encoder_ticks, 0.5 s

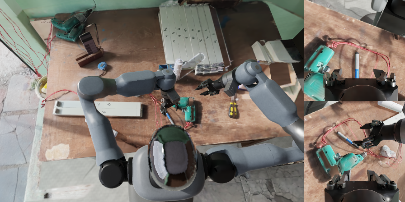R joints -97 -11 81 112 27 28 -72, 388 -222 257, 14 50 -85, 50 71 50, 39. L joints 134 74 -102 -97 -32 7 72, 324 -74 113, -27 -13 -95, -42 91 0, 77. Camera -28 53 1201, 37 -1 -93, -6 -100 -1
942,1917,2964,3321,2357,2368,1233,39,3577,2891,886,950,1680,2131,2869,77

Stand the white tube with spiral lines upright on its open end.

942,1917,2964,3321,2357,2368,1233,40,3499,2723,992,972,1694,2029,2914,78
